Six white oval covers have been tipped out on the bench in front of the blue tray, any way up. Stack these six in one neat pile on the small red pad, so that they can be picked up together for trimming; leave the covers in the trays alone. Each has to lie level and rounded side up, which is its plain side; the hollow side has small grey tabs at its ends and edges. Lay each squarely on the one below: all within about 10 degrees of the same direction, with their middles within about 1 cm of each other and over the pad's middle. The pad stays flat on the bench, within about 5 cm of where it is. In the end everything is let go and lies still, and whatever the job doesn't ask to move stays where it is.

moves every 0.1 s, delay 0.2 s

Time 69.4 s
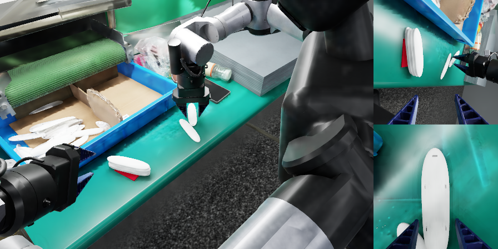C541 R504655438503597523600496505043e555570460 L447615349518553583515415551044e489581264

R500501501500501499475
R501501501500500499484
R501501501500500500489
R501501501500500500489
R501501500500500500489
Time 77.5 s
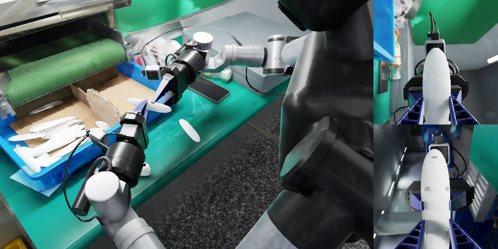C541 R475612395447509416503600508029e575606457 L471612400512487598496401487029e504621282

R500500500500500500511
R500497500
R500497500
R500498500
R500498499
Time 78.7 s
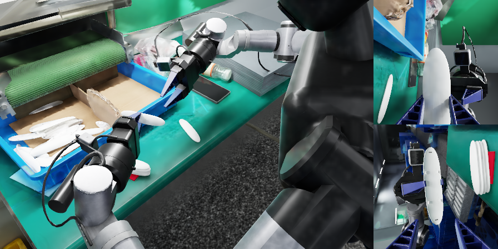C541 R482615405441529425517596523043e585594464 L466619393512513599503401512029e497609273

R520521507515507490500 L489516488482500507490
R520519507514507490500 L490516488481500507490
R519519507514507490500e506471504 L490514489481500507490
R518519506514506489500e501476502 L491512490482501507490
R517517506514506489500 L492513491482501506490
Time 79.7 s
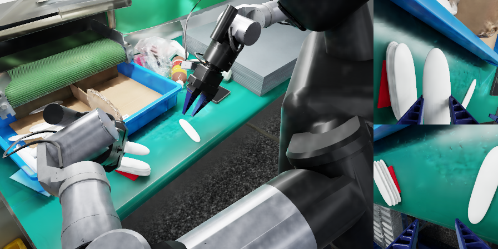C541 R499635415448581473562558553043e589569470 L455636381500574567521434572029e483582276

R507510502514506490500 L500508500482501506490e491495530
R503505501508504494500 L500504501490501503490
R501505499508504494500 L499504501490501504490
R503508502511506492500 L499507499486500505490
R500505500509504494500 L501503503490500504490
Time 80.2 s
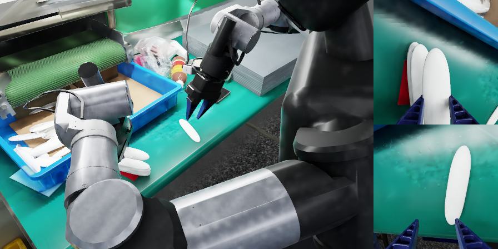C541 R503640416461592497576534556043e574572468 L455640380492590544527460587029e479577288

R500505502509505493500e470507486 L499503500489500504490
R500506503512506492500 L499506498485500505490
R499504501509504494500 L501503502489500504490
R499504501510505493500 L500503501488500504490
R500506502513508490500e462489474 L498505499483500505490
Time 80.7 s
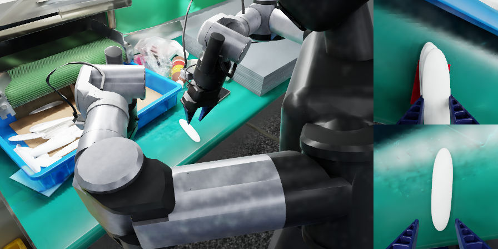C541 R504643417474595517584514553043e557575460 L455643379485596522529483594029e477574301

R499504500508504494500e475488482 L500503501489500503490
R498500504504501499500 L499500501497499502490
R500500502
hold
hold
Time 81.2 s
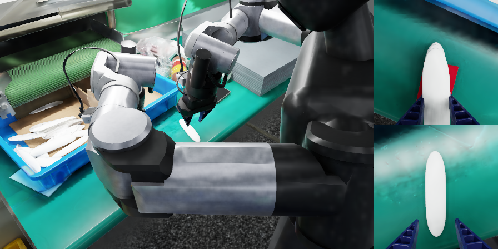C541 R504645417484594530588500548043e547573454 L455644379480598506528500596029e478572312

hold
R497511505493501496500 L499502500
R495522508485501492500 L499504500
R496525510487502494500 L500505500
R497522507492502497500 L501506500
R499515503497501498500e502502501 L500505500
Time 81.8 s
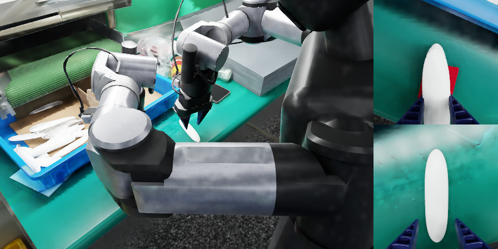C541 R502650419490598519588500548043e550575456 L454645379479598506529500596029e478572312

R500509502e500498500 L501505500
R499505501 L500503500500501499516
R499505501 L501502501500501499516
R499504500 L501491501501500500511
R501502499 L501482501
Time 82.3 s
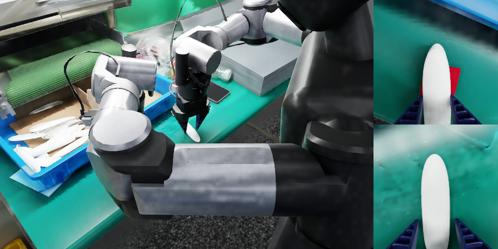C541 R502656420493599515588500547043e551576457 L454646379480598506530500596038e478573312

R501501499 L499485501
R500501499 L500487502
R500502500 L500486500
R500502499 L499485502
R501501499 L499488501
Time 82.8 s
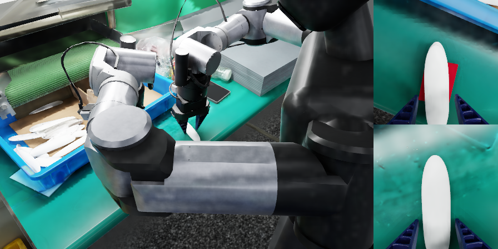C541 R502656421493599515588500547043e551577457 L455640379480598506530500596044e478570312

R501501499 L500490501
R501502499 L499491500
R500501500 L500492500
R500501500 L500492501
L500492501
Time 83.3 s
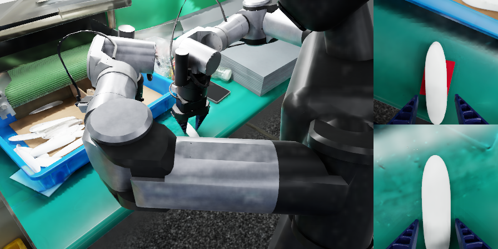C541 R502656421493599515588500547043e551577457 L455635379480598506530500595044e478568312

L499494501e501490501
L499497500e500491500
hold
hold
hold
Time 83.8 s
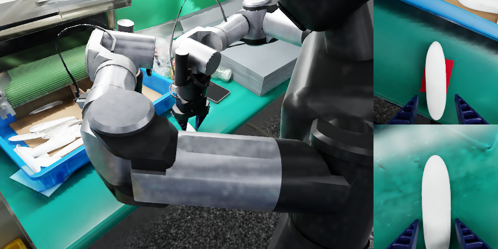C541 R502656421493599515588500547043e551577457 L455633379479598507530500595044e478565312

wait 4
R501501499499500500475
R501501499499500500475
R501501500500500500484
R501501500500500500489
R501501500500500500489
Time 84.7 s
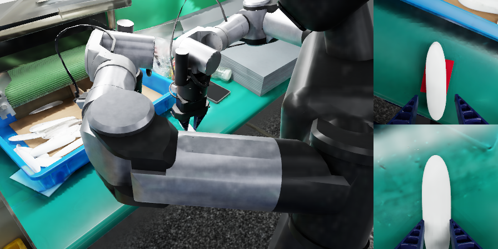C541 R501656420492599514588500547030e552576457 L455633379480598507530500596044e478565312

R501501500500500500489
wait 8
R501493500
R501486500
R499467500
R499455500
R497469500
R498489500
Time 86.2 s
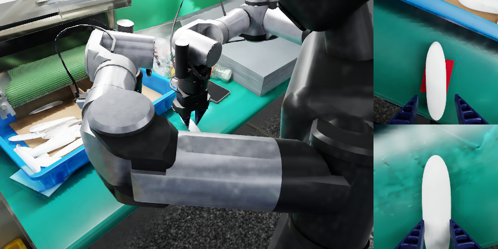C541 R502648420493599514588499547030e552573457 L455633379480598507530500596044e478565312

R500498500
R500498499
hold
hold
hold
hold
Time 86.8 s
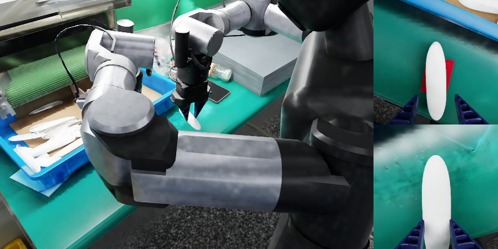C541 R502643420492599514588500547030e551570457 L455633379480598507530500596044e478565310

R491494491500496500490 L499496495506500497500
R481489482500492500490 L497493490512501494500
R475486478500491500490 L495491486514501493500
R476487478500492500490 L498491488515501493500
R476489478500492500490e478486478 L497491488515501493500
R475491478500492500490e479485476 L497492487514501493500
R473494478501492501490 L496492486514500493500
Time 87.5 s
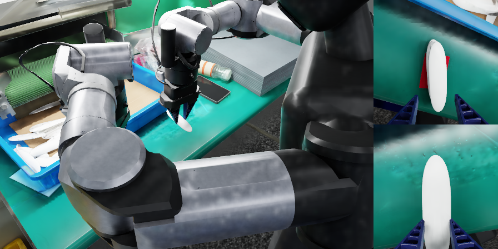C541 R492637410491599513581500559030e542568449 L453629374490595528530476592044e478566294

R474496477500492500490 L496491486515500493500
R474498477500492500490 L496492486515500493500
R474500478500492500490 L495492486514500493500
R474501477500492501490 L494492484513500494500
R474500478500492501490 L493492483512500495500
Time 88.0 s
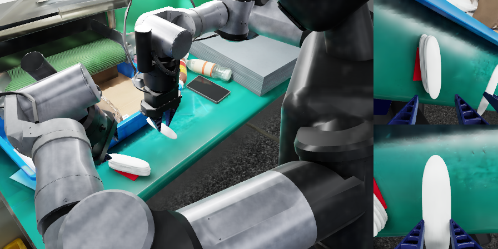C541 R480635398489599511570499572030e532564435 L452624367503585553527448581044e481569277

R474500478501492500490e487495466 L493493481509500496500
R474500479501492500490e488495464 L493493481507499496500
R477499482500492501490 L494493482507499496500
R480500484500493501490 L494494483507500497500
R482501485500493500490 L494496485506500497500e504510494
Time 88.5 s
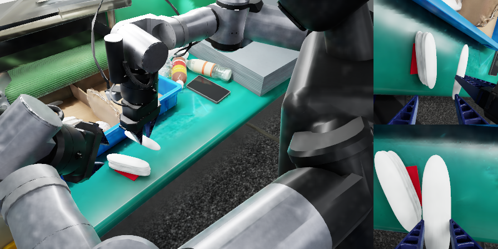C541 R467635386487599510556499583030e525564418 L450619359510573567523432570044e486572267

R484502487500493500490 L495496487506500496500e503510496
R490501494500496501490 L497498493504500498500
R493503496500496501490 L497499493504499498500
R493505495500494500490 L498497493505500498500
R494505496500495500490 L497499493504500498500
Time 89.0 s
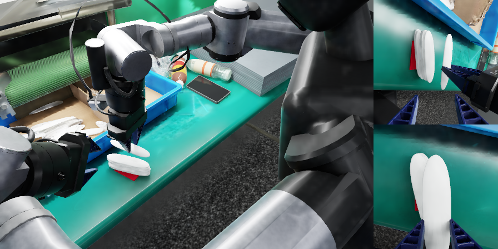C541 R461636380486599508545499589030e522564406 L448617353514565574520425563044e487575264

R496505499500496501490 L498498495504500498500
R497507500500495501490 L499499495504500497500
R499508501500494500490 L498499494504500497500
R499505501501497500490 L499500497503500499500
R499506501501496500490 L499499497504500499500
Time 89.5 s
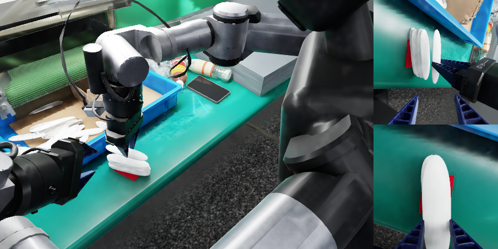C541 R459638378485599506536500593030e522566404 L447616350517559579517419557044e488577264

R499507501500494500490 L499498496505501498500
R499506502500495500490 L498499496504500497500
R499503501 L499500498
R499502501
Re500496501
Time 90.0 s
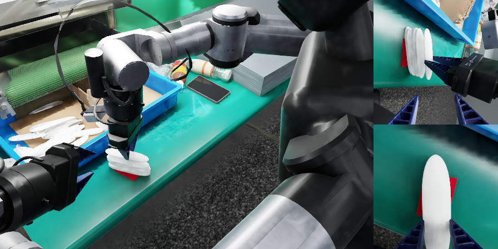C541 R459641378485599505528499596030e522567404 L446615349519553583515415551044e488579264

Re500496501
R498499503
hold
hold
hold
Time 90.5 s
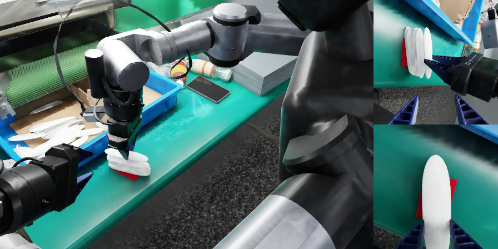C541 R458641378484599506528499596030e522566404 L446615349519553583515415551044e488579264

hold
hold
hold
R501504500
R501507499
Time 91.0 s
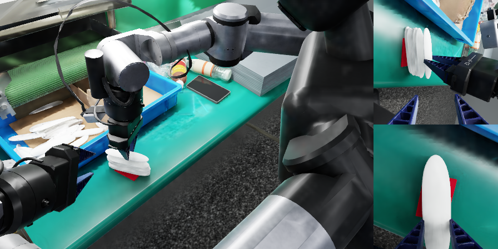C541 R458641378484599506528499596030e522566404 L446615349519553583515415551044e488579264

R502509499
R501507500
R501505500500500500515
R501502500500500500515
R501501500500500500511
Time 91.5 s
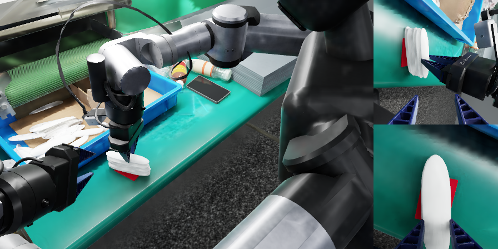C541 R459643378484599505528499596031e522567405 L446615349519553583515415551044e488579264

hold
hold
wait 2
R500491500
R500481500
R499467499
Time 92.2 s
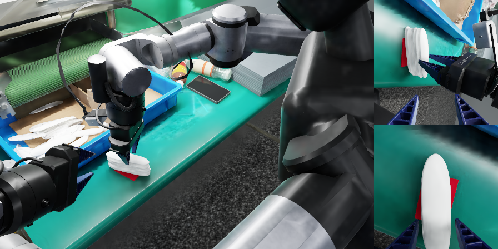C541 R459643378484599505528499596043e522567405 L446615349519553583515415551044e488579264

R500460499
R499455500
R499455500
R499472499
R499491499
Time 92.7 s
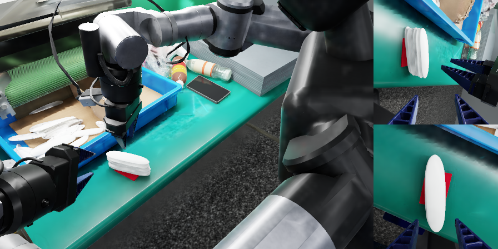C541 R459626378484599506528499596043e523559404 L446615349519553583515415551044e488579264

hold
hold
hold
hold
hold
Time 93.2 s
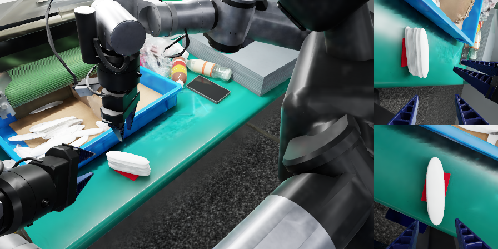C541 R458622378484599505528499596043e523556402 L446615349519553583515415551044e488579264

hold
hold
hold
hold
hold
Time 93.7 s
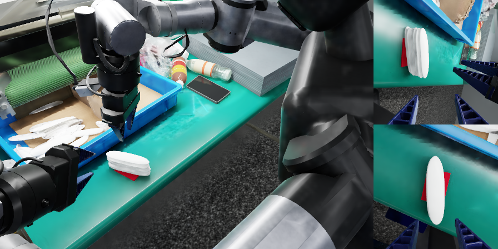C541 R459622378484599505528499596043e523556402 L446615349519553583515415551044e488579264

hold
hold
hold
hold
hold
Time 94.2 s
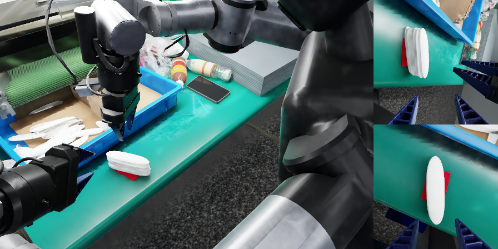C541 R459622378484599505528499596043e523556402 L446615349519553583515415551044e488579264

done
